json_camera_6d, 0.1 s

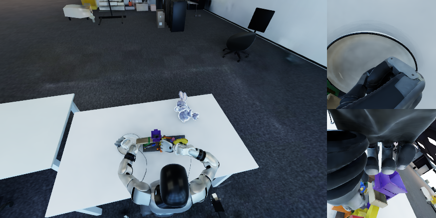R 17 246 926, -1 14 99, 100 5 0, 24, tips 6 -78 134, 6 -115 133, 13 -77 86, 27 -80 86, 39 -82 70. L -296 268 1046, 13 48 87, -86 -38 34, 11, tips 10 80 131, 5 104 130, 10 78 86, 25 81 82, 38 84 71. Camera 1011, 2 -66 -75
{"right": {"position": [0.017, 0.246, 0.926], "rotation": [0.049, -0.988, 0.143, 0.999, 0.049, 0.001], "gripper": 0.024, "thumb": [0.006, -0.078, 0.134], "index": [0.006, -0.115, 0.133], "middle": [0.013, -0.077, 0.086], "ring": [0.027, -0.080, 0.086], "little": [0.039, -0.082, 0.070]}, "left": {"position": [-0.296, 0.268, 1.046], "rotation": [-0.489, 0.792, -0.365, -0.862, -0.376, 0.339], "gripper": 0.011, "thumb": [0.010, 0.080, 0.131], "index": [0.005, 0.104, 0.130], "middle": [0.010, 0.078, 0.086], "ring": [0.025, 0.081, 0.082], "little": [0.038, 0.084, 0.071]}}

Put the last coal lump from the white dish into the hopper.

{"right": {"position": [0.017, 0.246, 0.926], "rotation": [0.048, -0.989, 0.143, 0.999, 0.049, 0.001], "gripper": 0.027, "thumb": [0.006, -0.078, 0.134], "index": [0.006, -0.115, 0.133], "middle": [0.013, -0.077, 0.086], "ring": [0.028, -0.080, 0.086], "little": [0.039, -0.082, 0.070]}, "left": {"position": [-0.297, 0.266, 1.045], "rotation": [-0.488, 0.794, -0.362, -0.864, -0.381, 0.330], "gripper": 0.000, "thumb": [0.010, 0.080, 0.131], "index": [0.005, 0.104, 0.130], "middle": [0.010, 0.078, 0.085], "ring": [0.025, 0.081, 0.082], "little": [0.038, 0.084, 0.071]}}
